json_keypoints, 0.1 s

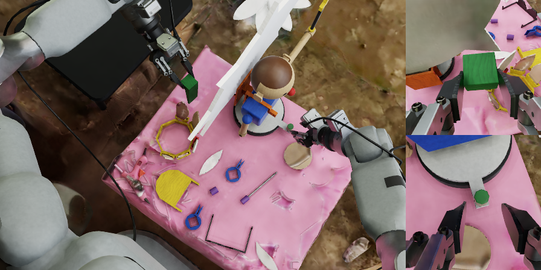R 595 2 80, 10 49 -87, 98 -19 0, 41. L 457 301 242, -9 -71 -70, -99 10 2, 34. Camera 158 -1 1275, 20 16 -97, 64 -77 0
{"right": {"points": [583.5, -56.2, 184.5, 565.4, 8.2, 80.4, 625.0, -3.6, 80.5]}, "left": {"points": [468.2, 385.9, 325.7, 430.6, 303.5, 242.5, 484.3, 298.0, 241.1]}}

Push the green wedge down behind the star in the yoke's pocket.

{"right": {"points": [583.6, -56.4, 184.5, 565.7, 8.0, 80.4, 624.9, -3.7, 80.5]}, "left": {"points": [491.1, 389.3, 315.4, 474.5, 304.4, 231.7, 494.4, 303.1, 231.3]}}
